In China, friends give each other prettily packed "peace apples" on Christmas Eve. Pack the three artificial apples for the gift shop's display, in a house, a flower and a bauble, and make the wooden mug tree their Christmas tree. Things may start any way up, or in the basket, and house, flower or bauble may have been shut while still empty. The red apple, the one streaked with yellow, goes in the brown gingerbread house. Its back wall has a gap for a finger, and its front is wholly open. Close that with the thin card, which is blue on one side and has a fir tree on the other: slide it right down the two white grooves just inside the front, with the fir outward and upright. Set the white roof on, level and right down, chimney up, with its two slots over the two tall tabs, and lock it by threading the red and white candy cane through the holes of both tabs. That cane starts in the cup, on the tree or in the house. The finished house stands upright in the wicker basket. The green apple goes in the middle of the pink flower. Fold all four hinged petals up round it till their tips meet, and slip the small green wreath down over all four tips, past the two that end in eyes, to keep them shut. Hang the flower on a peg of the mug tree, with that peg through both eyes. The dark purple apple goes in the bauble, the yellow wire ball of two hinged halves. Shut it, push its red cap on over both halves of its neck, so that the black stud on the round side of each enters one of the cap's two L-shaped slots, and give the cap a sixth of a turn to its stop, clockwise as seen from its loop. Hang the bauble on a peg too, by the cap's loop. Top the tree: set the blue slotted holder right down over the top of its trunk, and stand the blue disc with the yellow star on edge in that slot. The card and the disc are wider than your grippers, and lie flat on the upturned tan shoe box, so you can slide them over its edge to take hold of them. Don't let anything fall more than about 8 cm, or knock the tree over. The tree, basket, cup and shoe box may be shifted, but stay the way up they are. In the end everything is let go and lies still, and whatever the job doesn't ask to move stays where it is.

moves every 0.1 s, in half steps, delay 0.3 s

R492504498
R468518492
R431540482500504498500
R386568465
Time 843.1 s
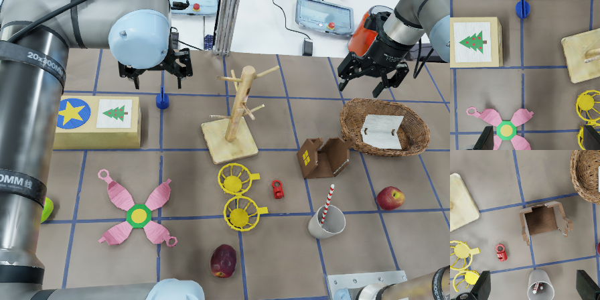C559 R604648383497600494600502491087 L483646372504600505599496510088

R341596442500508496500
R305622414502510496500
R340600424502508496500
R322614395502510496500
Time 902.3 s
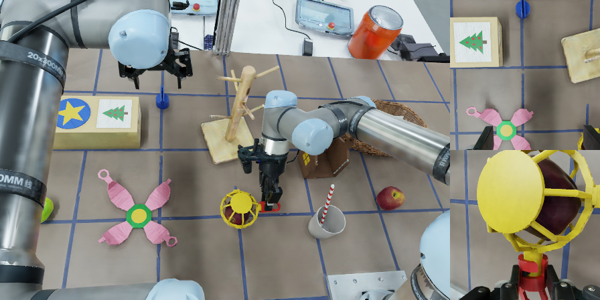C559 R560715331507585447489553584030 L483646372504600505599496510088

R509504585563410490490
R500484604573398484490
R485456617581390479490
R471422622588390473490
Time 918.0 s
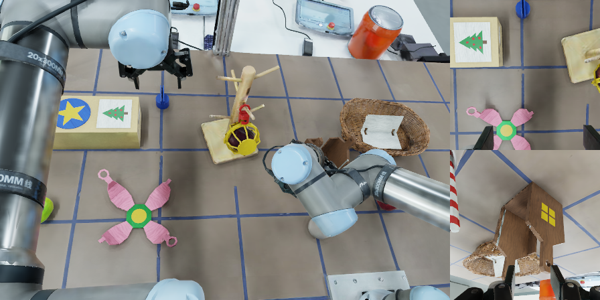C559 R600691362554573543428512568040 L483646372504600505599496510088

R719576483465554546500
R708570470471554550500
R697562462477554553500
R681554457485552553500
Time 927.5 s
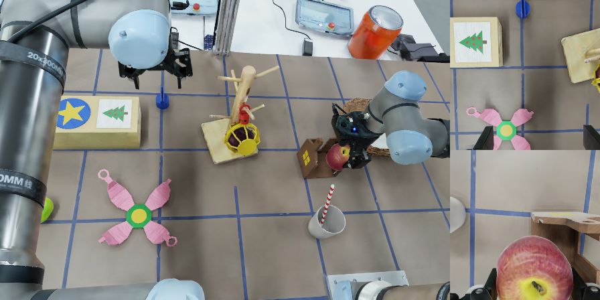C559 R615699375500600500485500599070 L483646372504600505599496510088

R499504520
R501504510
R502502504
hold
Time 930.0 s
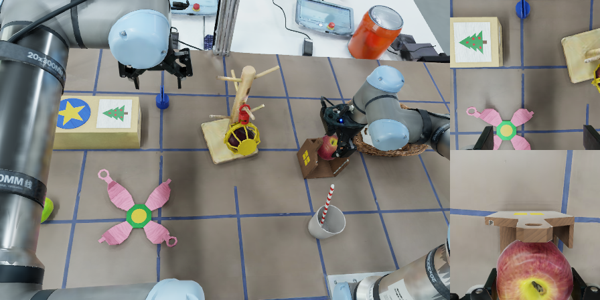C559 R615712381500600500485500599070 L483646372504600505599496510088

R500548500
R500548500
R500548500
R500548500
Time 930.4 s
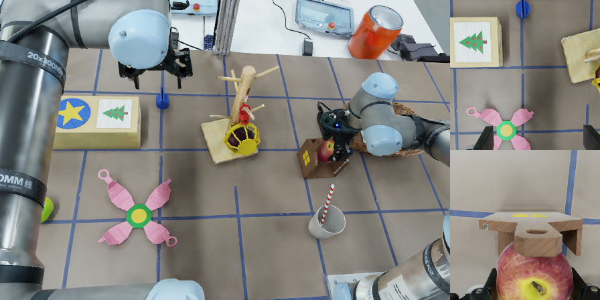C559 R614717381500600500485500599070 L483646372504600505599496510088

R500550500
R500552502
R500540502
R500534502
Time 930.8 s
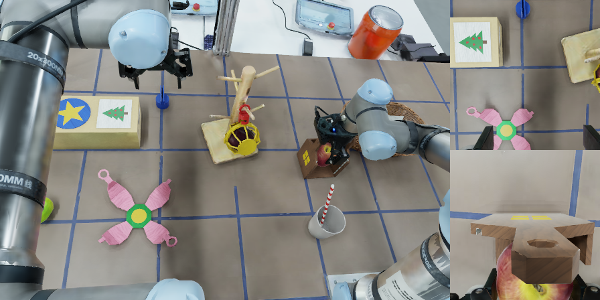C559 R614723381500600500485500599070 L483646372504600505599496510088

R500528500
R500520500500502500514
R500514500500502500508
R500508500500502500508
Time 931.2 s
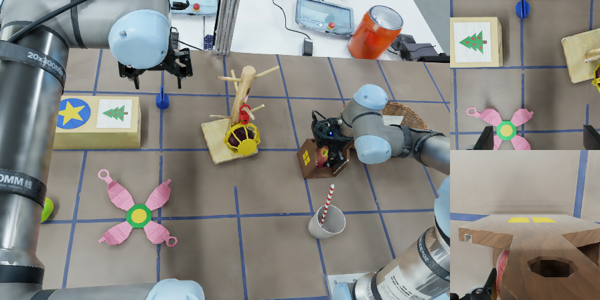C559 R614728381500600500485500599070 L483646372504600505599496510088

R500506500500500500508
R500504500500500500508
hold
hold
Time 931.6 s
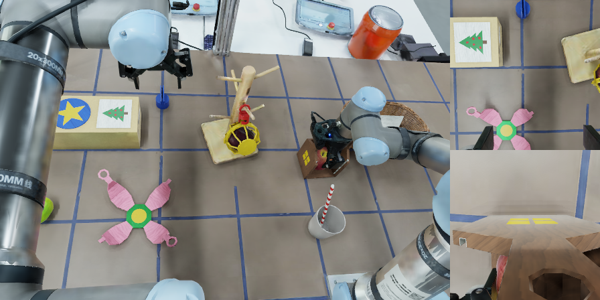C559 R614729381500600500486500599080 L483646372504600505599496510088

hold
hold
hold
hold
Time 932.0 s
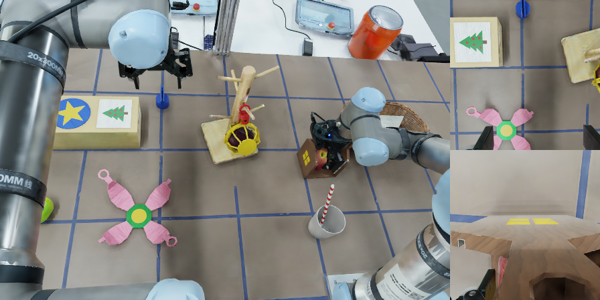C559 R614729381500600500485500599078 L483646372504600505599496510088

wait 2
R500488500
R500476500
R500464500
R500454502
R500450502
R500448502
R500452502
R500450502
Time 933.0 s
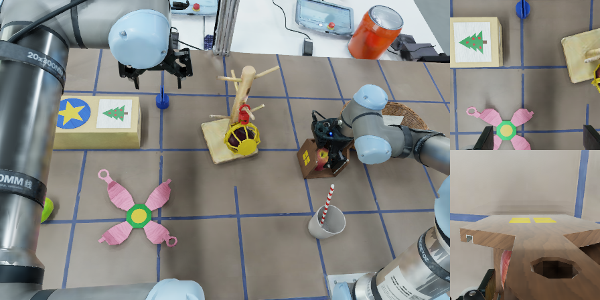C559 R614724381500600500485500599078 L483646372504600505599496510088

R500450502
R500450502
R500448502
R500448502
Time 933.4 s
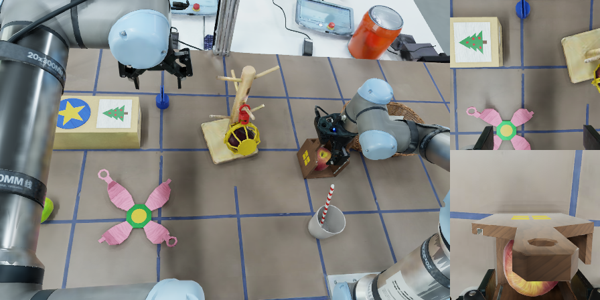C559 R614719381500600500485500599078 L483646372504600505599496510088

R500448502
R500452502
R500452502
R500450502
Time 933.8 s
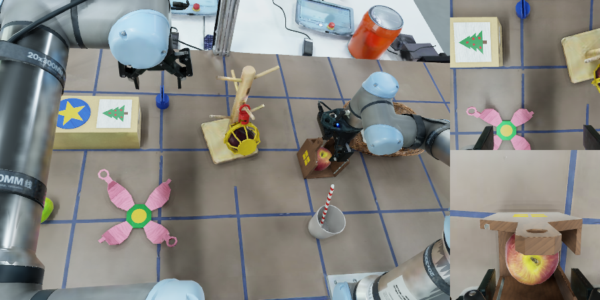C559 R615713381500600500485500599078 L483646372504600505599496510088

R500450502
R500448500
R500448500
R500448500
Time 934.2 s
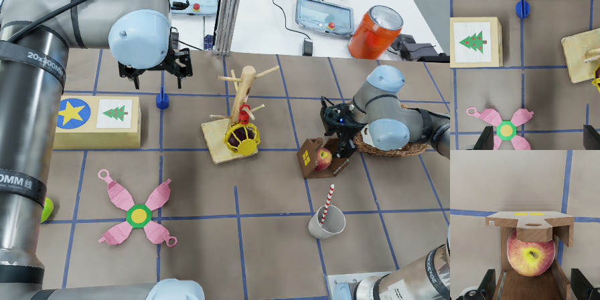C559 R615708381500600500485500599078 L483646372504600505599496510088

R500450502
R500462502
R500474502
R498484502
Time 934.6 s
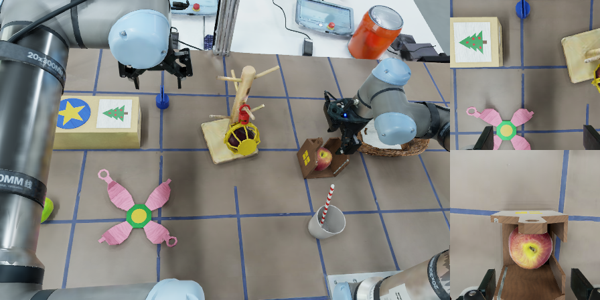C559 R615702381500600500485500599078 L483646372504600505599496510088

R498492502
R498496500
R500498500
hold
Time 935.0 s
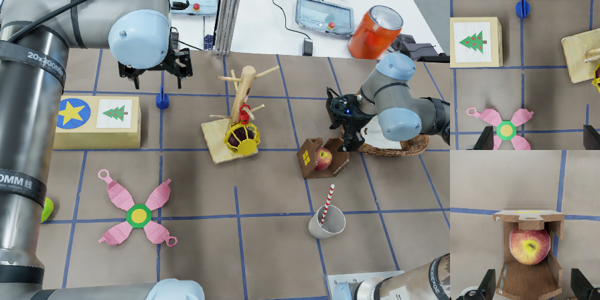C559 R615699381500600500485500599078 L483646372504600505599496510088

hold
hold
hold
R512500497496500504500
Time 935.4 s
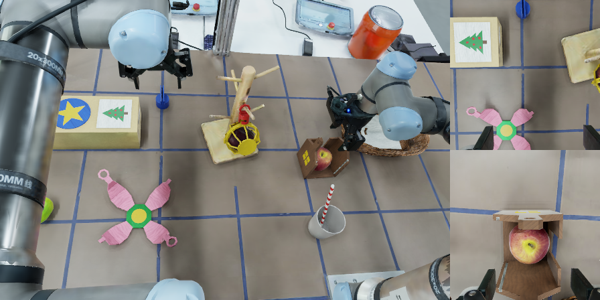C559 R615699381499600500486500599078 L483646372504600505599496510088

R545494489487502513500
R588482477476502527500
R622462465471506542500
R643444456473508556500
R639434454478512561500
R613438461485512553500
R576454472492508538500
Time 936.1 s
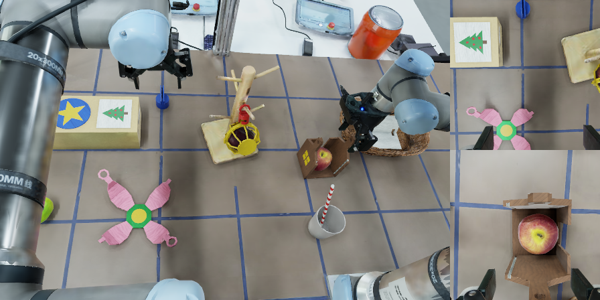C559 R628696378484598489487509599078 L483646372504600505599496510088

R545470483497506524500
R525482491499502512500
R512490495500502506500
R506494498
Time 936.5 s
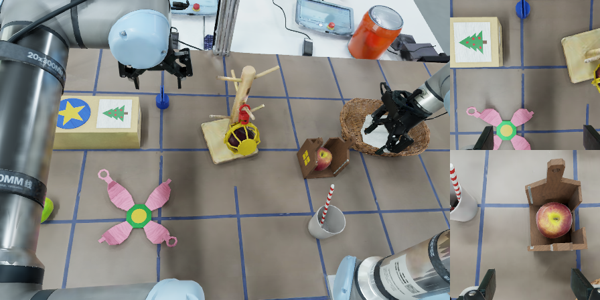C559 R638690374467593485489511599078 L483646372504600505599496510088

R502496500
R502498500
hold
hold
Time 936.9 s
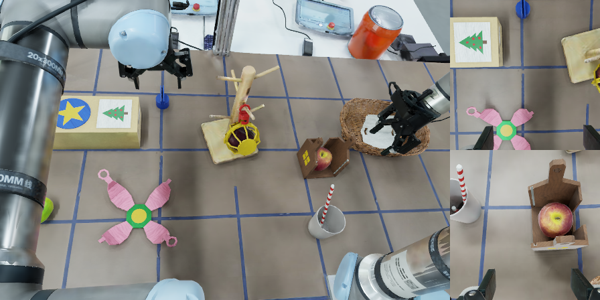C559 R639689373465592486489511599078 L483646372504600505599496510088

R495518488494498508500
R479560453478496527500
R454606403459494558500
R425634351438496593500
R396628322429506624500
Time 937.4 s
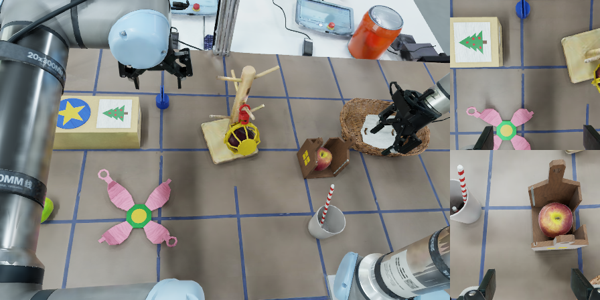C559 R639689373463592484489512599078 L483646372504600505599496510088

R379594318427520644500
R377544344433534650500
R393504383444544637500
R420482427456542608500
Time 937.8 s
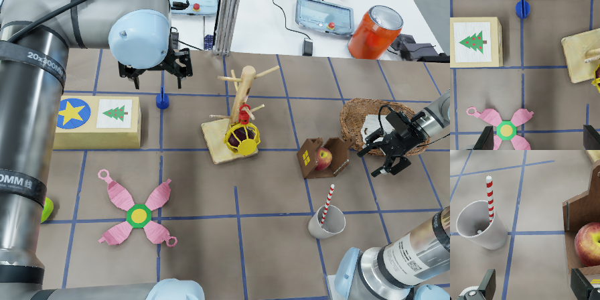C559 R630706355432564463479531593078 L483646372504600505599496510088

R450478461472532570500
R471484480482520541500
R486490491491512521500
R492496496495506510500
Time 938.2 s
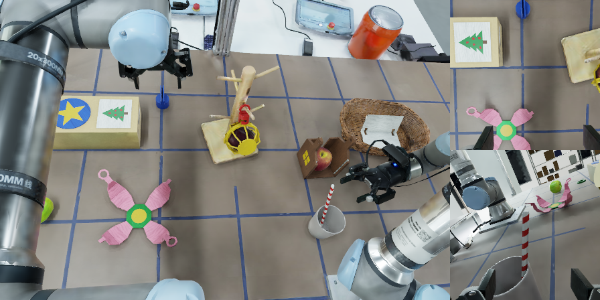C559 R618707341406511468474539588078 L483646372504600505599496510088

R496498496498502504500
R496500498
hold
hold
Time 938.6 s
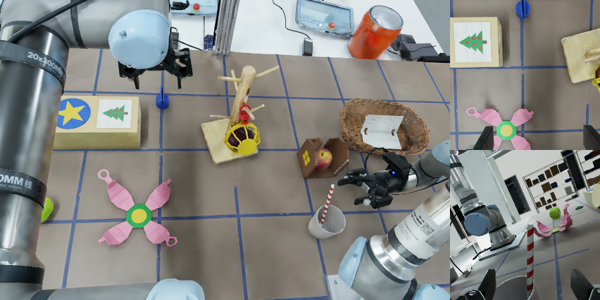C559 R616705340404501473475540588078 L483646372504600505599496510088

hold
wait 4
R490500495500500500460
R478500493500500500460
R469500488500502500460
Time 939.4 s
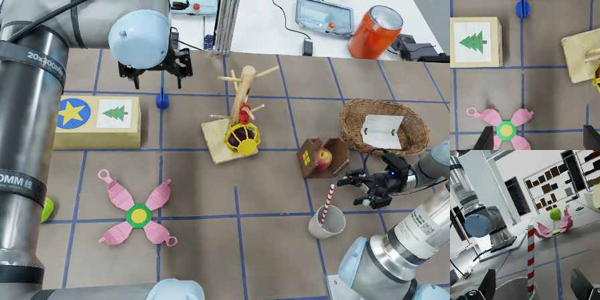C559 R616706340404501472475540588078 L483646372504600505599496510088

R461500488
R463500488500502500467
R461500488500502500474
R459500488500500500489
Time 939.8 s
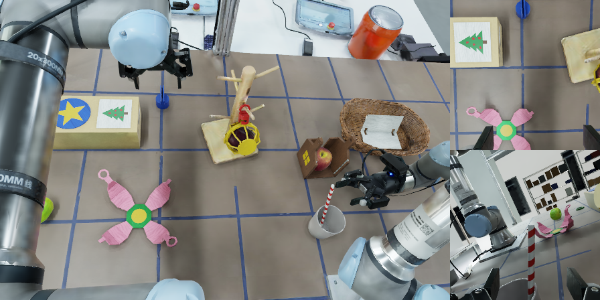C559 R613706339404501472475540588054 L483646372504600505599496510088

R457500487500500500490
R455500487500500500490
R461500488500500500493
R470500492
